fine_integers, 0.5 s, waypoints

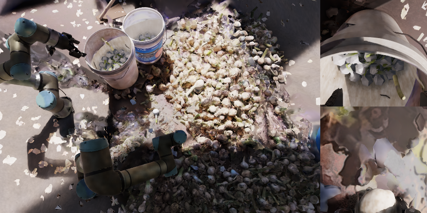R 593 -342 21, 0 0 -100, 60 80 0, 45. L 374 361 426, 48 -2 -88, 3 100 -1, 88. Camera 448 -375 1352, 14 23 -96, 86 -52 0
59349,-34203,2071,-9924,-29760,20,4468,37401,36070,42581,301,26434,-257,8754

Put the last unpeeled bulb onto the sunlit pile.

59499,-34277,5671,-9450,-30203,1,434,37402,36069,42582,301,26434,-258,8757
